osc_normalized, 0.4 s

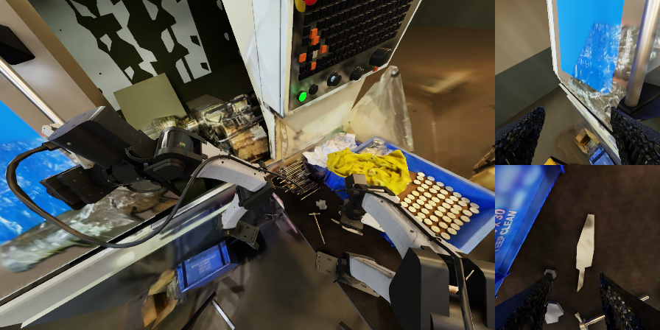R 188 -230 55, 1 -16 -99, -99 11 -3, 54. L -90 422 548, -37 92 -12, 87 29 -39, 76. Camera -81 -3 733, 50 36 -79, 36 -91 -18

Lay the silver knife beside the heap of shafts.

[0.002, 0.002, 0.003, 0.000, 0.000, 0.005, -0.15, -0.003, -0.004, -0.001, 0.003, 0.000, 0.003, -0.62]
